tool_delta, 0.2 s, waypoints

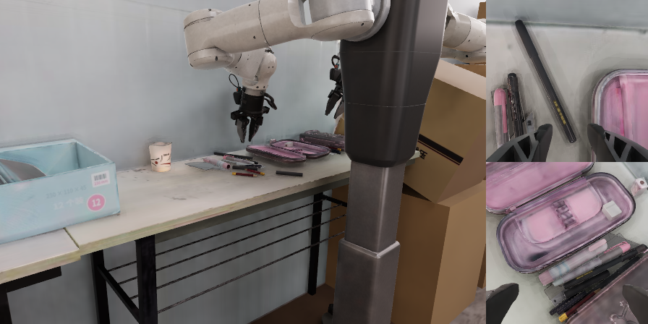R 320 173 1302, -46 89 -7, -14 0 99, 82. L 16 244 1204, -11 96 24, 76 -8 64, 28. Camera 315, 0 26 97, 100 -1 0

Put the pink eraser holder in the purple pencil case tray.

R500500500500500500500 L496439499505500501499
